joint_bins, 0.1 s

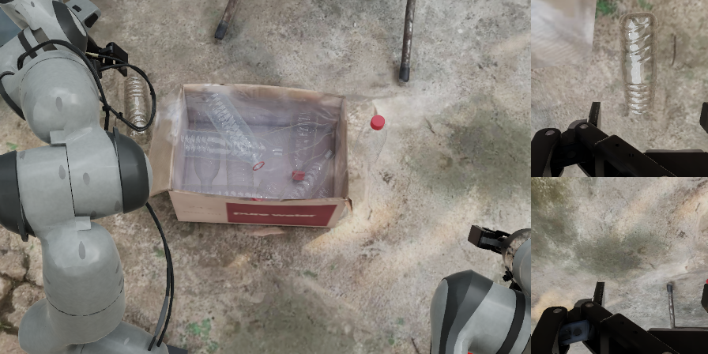R joints -4 -64 -8 -161 -3 125 -6, 345 -341 414, 48 0 -88, 2 100 1, 88. L joints -6 19 36 -110 -33 122 29, 570 510 216, 14 -24 -96, -32 91 -27, 87. Camera -99 -41 1469, 39 11 -92, 27 -96 0

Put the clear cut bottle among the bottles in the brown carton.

128 128 128 128 128 128 128 255 132 138 124 134 123 129 130 255
